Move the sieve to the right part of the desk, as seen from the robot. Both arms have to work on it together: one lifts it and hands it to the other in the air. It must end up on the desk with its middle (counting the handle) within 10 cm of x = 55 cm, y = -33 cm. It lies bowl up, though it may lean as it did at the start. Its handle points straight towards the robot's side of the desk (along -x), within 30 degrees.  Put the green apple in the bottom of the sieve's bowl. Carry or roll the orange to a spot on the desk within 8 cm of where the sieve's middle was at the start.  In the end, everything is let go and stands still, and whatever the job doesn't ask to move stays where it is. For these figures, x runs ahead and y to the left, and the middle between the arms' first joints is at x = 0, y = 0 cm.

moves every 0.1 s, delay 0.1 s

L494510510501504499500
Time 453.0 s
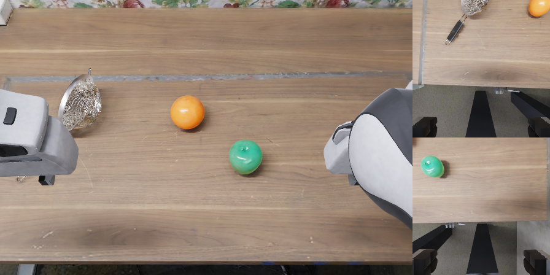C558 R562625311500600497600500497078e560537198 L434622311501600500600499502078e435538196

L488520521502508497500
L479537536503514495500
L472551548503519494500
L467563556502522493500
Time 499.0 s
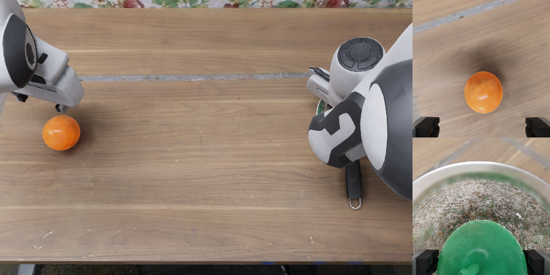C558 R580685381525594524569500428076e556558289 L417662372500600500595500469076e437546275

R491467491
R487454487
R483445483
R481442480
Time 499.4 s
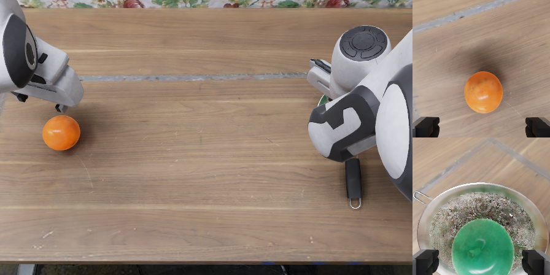C558 R577674379525594524569500428076e556552283 L417662372500600500595500469076e437546275

R481442478
R485454479
R489467482
R495483487
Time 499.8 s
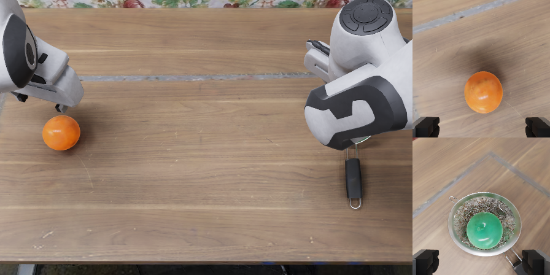C558 R571659375525594524570500429076e557543272 L417662372500600500595500469076e437546275

R499494493
R501500497
R501502499
R501502500
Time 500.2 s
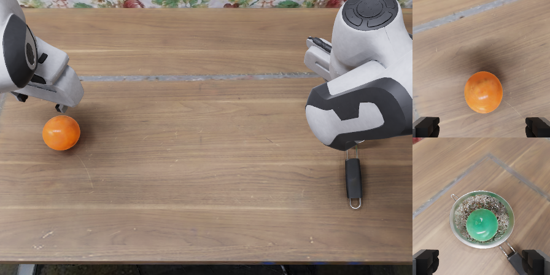C558 R571657373525594524570500428076e557541268 L417662372500600500595500469076e437546275

hold
hold
R499501502
R499501502
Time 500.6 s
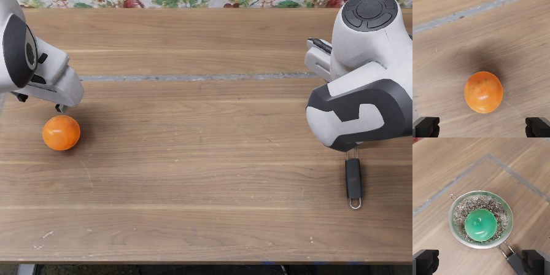C558 R571657372525594524570499429076e557541268 L417662372500600500595500469076e437546275

R499502502
R500502502
R500502502
R500502502
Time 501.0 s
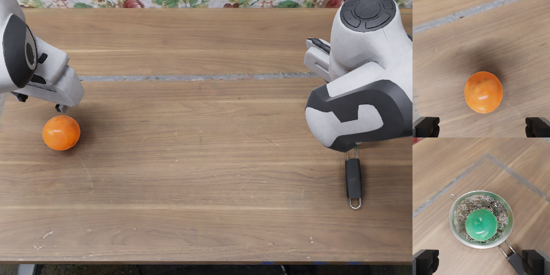C558 R571657372526594524569500428076e557541268 L417662372500600500595500469076e437546275

R500502502
R500501502
R500501502
R500500502
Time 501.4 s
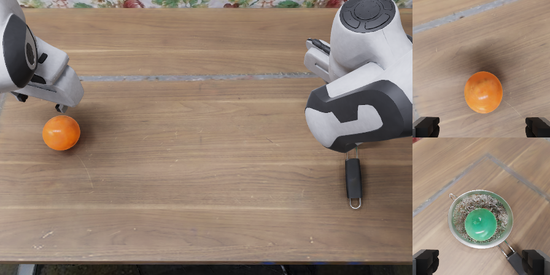C558 R571657372526594524569499428076e557541268 L417662372500600500595500469076e437546275

R500500502
R500499502
hold
hold
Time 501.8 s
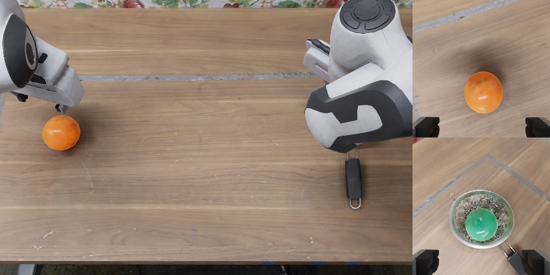C558 R571657373525594524569500428076e557541268 L417662372500600500595500469076e437546275

hold
hold
hold
hold
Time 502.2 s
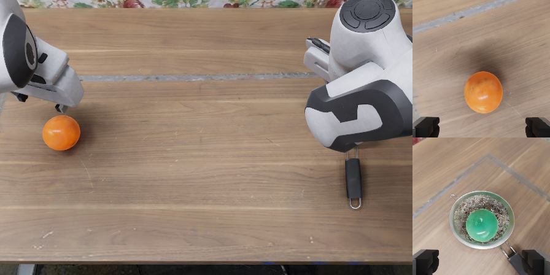C558 R571657373525594525569500428076e557541268 L417662372500600500595500469076e437546275

hold
hold
hold
hold
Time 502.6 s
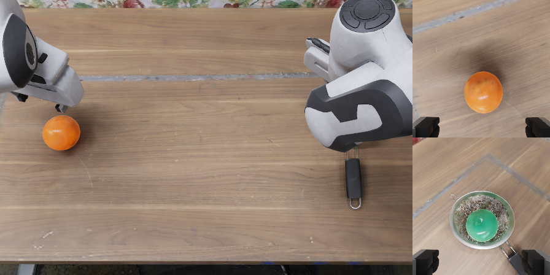C558 R571657373525594525569500428076e557541268 L417662372500600500595500469076e437546275

hold
hold
hold
hold
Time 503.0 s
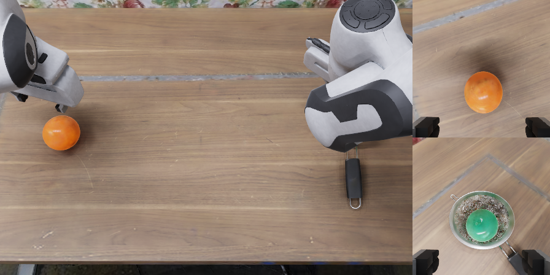C558 R571657373525594525569500428076e557541268 L417662372500600500595500469076e437546275

done
